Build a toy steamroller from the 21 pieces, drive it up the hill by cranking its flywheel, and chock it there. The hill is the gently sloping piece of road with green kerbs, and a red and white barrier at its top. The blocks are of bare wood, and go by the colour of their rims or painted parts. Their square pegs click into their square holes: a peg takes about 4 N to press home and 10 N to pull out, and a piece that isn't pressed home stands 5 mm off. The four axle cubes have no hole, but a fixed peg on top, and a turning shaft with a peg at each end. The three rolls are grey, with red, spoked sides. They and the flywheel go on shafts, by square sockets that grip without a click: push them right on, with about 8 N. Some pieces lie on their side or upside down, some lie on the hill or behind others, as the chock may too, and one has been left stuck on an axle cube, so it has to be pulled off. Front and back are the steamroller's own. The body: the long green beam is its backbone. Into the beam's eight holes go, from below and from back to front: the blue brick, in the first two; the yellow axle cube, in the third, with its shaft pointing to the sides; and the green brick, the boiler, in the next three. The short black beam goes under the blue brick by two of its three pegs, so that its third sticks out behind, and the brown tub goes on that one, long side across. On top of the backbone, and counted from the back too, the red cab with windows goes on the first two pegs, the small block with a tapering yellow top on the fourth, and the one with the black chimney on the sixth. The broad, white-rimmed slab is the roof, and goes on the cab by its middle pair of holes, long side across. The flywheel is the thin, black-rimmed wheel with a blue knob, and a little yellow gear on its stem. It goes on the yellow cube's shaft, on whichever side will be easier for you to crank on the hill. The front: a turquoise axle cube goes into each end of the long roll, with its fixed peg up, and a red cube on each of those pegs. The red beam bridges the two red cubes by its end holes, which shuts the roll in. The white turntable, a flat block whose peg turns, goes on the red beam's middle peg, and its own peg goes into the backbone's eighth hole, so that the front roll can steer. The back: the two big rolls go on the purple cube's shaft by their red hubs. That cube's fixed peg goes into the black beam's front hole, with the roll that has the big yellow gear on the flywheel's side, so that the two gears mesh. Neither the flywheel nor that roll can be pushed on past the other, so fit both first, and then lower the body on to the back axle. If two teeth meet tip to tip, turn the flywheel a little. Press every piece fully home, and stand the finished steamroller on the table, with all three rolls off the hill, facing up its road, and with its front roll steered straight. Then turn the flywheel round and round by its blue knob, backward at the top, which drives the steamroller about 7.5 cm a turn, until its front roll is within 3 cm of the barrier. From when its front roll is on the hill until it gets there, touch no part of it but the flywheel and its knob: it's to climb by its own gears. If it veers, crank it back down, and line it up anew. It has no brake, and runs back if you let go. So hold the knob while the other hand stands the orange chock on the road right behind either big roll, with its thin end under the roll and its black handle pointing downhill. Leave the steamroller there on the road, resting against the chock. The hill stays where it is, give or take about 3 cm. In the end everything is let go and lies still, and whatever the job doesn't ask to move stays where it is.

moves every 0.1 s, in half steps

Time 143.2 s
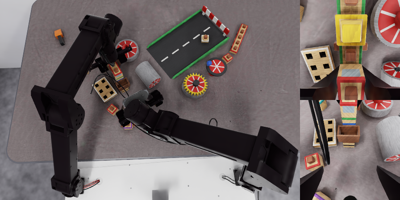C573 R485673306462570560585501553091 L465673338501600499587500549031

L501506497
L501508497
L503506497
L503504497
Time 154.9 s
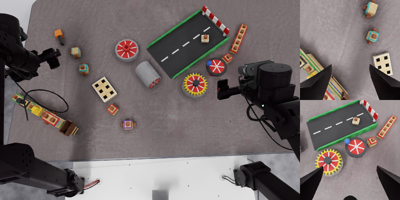C573 R567644317485572568598500522091 L413647326497598522593495536064

L504542615512526508500
L507550614512524508500
L509556613512524508500
L513562607512524508500
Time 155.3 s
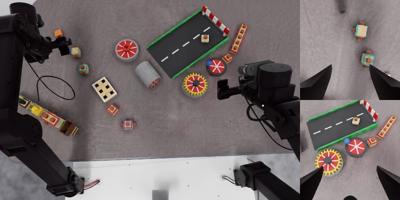C573 R567644317485572568598500522091 L415658346496596528597498522064

L516566604514522507500
L515572589511518506500
L513576575510516504500
L506564547507510501500
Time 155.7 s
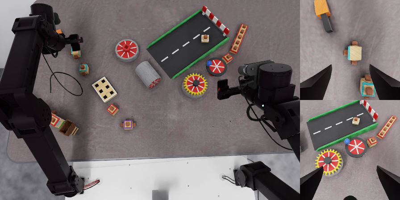C573 R567644317485572568598500522091 L417670359496594532599500513064

L503554529504506500500
L502532514
L501516508
L502506506
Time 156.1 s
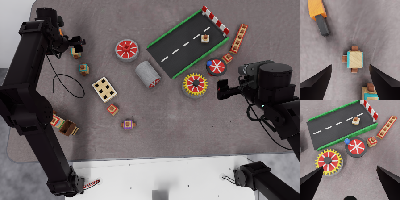C573 R567644317485572568598500522091 L417677362495594534599501511064

L502506506
L502504506
L502504506
L502504504
L503502503
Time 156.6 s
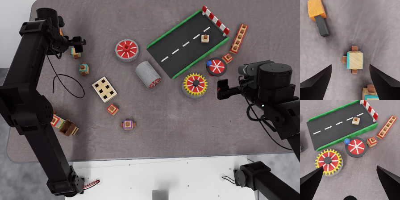C573 R567644317485572568598500522091 L417677363495594534599501511064

hold
hold
hold
hold
